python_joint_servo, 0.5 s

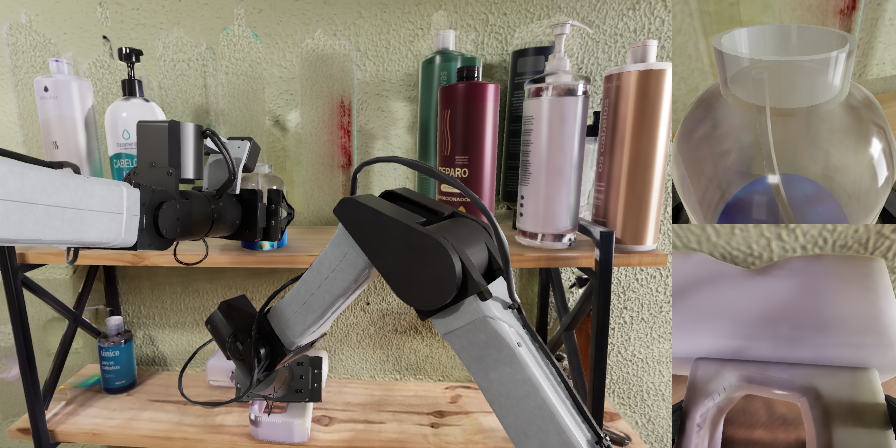R joints 48 128 81 -6 42 39, 427 78 41, 80 -11 -59, -11 -99 4, 88. L joints -14 68 53 7 10 1, 392 102 339, 91 -40 -13, -41 -91 0, 90. Camera -229 9 438, 98 -3 -19, -3 -100 -2
right.servo_j([0.842, 2.231, 1.415, -0.106, 0.731, 0.680])
right.gripper.move(0.088)
left.servo_j([-0.240, 1.187, 0.932, 0.123, 0.179, 0.021])
left.gripper.move(0.090)

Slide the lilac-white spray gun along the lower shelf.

right.servo_j([0.765, 1.983, 0.963, 0.291, 0.450, 0.333])
right.gripper.move(0.047)
left.servo_j([-0.257, 1.181, 0.884, 0.216, 0.140, 0.012])
